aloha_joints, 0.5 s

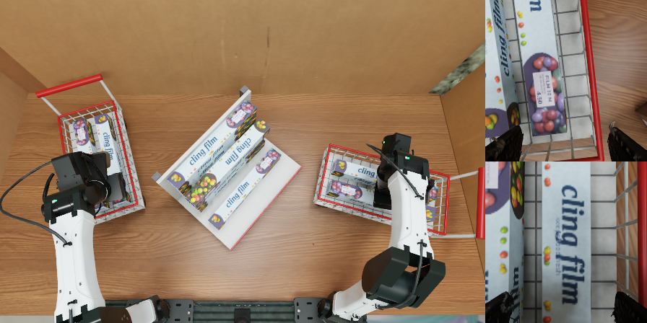R joints -17 110 94 -74 25 89, 323 -429 146, -12 -40 -91, -96 29 1, 61. L joints 21 91 81 -58 4 8, 349 368 195, 39 8 -92, 19 -98 0, 58. Camera 151 2 988, 32 0 -95, -1 -100 0
[0.368, 1.585, 1.416, -1.005, 0.066, 0.148, 0.60, -0.298, 1.928, 1.637, -1.286, 0.432, 1.546, 0.63]

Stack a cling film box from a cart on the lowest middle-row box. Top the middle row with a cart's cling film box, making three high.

[0.483, 1.829, 1.665, -0.976, 0.072, 0.185, 0.61, -0.298, 1.928, 1.637, -1.286, 0.432, 1.546, 0.62]
